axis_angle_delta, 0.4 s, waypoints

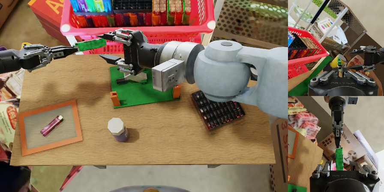R 462 92 809, 43 80 -41, 67 2 74, 45. L 463 162 795, 31 -92 -24, -68 -39 62, 9. Camera 136 -29 1364, 34 4 -94, -1 -100 -4

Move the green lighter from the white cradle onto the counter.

right position: 1.4 2.4 -1.3; rotation: 0.38 0.89 -0.25 0.2; gripper: 4.4
left position: 0.0 0.0 0.1; rotation: -0.63 -0.53 -0.57 0.2; gripper: 0.0
